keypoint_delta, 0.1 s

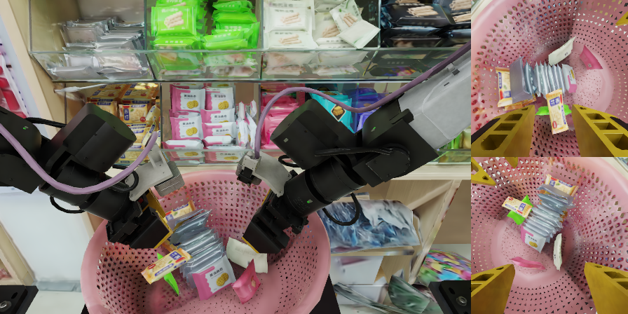R 36 373 376, -58 76 28, 42 0 91, 78. L -128 377 374, 57 77 27, 42 1 -91, 42. Camera 416, -1 55 84, 100 1 0

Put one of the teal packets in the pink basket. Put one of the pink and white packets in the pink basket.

R512450504515512518510495509 L506447506486509516491498508
